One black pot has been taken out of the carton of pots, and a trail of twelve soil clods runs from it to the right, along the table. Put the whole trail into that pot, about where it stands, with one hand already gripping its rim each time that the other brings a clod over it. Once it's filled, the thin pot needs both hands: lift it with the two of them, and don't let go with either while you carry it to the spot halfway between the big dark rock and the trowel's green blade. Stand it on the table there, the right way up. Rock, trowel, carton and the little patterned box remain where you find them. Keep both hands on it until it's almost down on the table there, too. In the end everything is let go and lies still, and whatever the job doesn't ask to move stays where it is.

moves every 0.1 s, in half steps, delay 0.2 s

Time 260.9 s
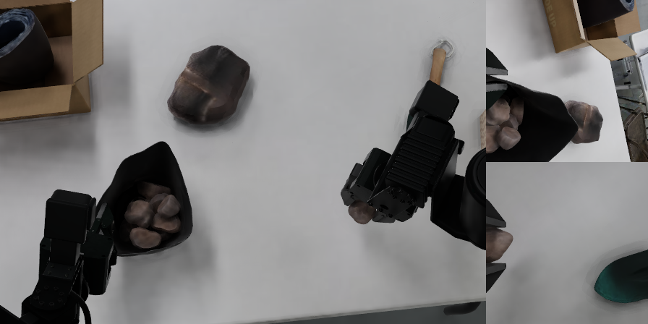C572 R543738309488599503586512451037e610658251 L455727304506568573598508485009e419692190

R424474492502516512490
R450482494501508508490
R452484496501508506490
R439480498503516509490
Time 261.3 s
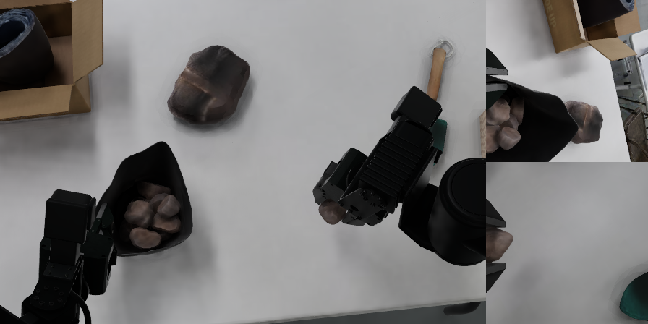C572 R533735308482598506581518444037e607660251 L455727304506568573598508485009e419692190

R422474492502514512490
R450482494501508508490
R452482496503510509490
R439478498502514511490
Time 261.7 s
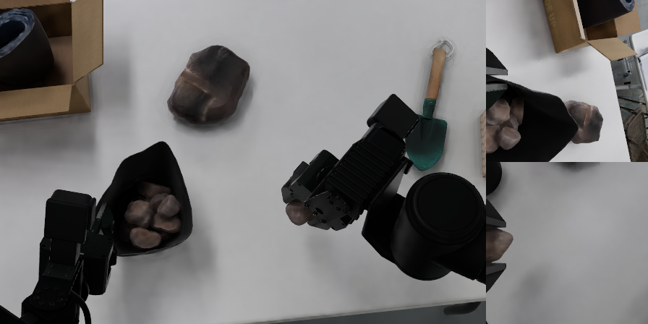C572 R521732307478597508574522436037e603663252 L455727304506568573598508485009e419692190

R424474492502514512490
R452482496503510507490
R452484494501508506490
R440480496502514511490
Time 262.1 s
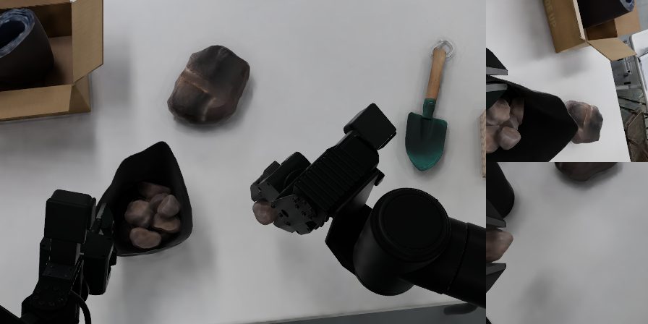C572 R509728305472595512565528430037e596667253 L455727304506568573598508485009e419692190

R424474494502516512490e447526500
R450482494501508508490
R453480492501508508490
R446474497503516509490
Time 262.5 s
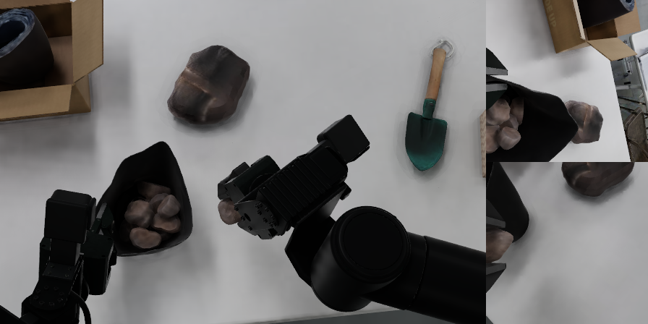C572 R498724304468593516557532425037e588670254 L455727304506568573598508485009e419692190

R424466492502516512490
R450478494501508508490
R454486499503510509490
R443488503502518511490
